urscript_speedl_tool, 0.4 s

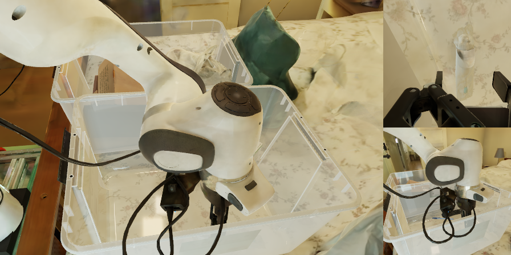R 55 596 288, -2 100 -2, 11 3 99, 67. Camera 670, 0 73 69, 100 0 0

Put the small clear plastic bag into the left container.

speedl(in_tool([0.000, -0.001, -0.001, 0.01, 0.00, 0.00]), a=5)
rq_move(63)
